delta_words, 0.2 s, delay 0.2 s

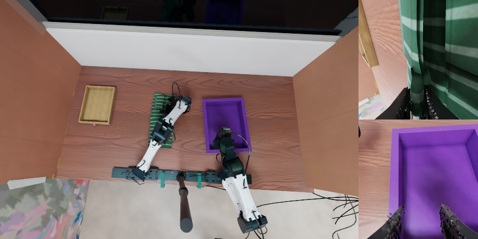R 238 966 168, 2 66 75, 100 0 -2, 37. L -121 1119 349, -78 62 9, 60 79 -12, 11. Camera 1164, 0 97 26, 100 0 0

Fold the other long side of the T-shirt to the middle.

R right 0 tipaway 0 open 1 L right 9 up 14 away 2 tipaway 3 tipright 2 close 11
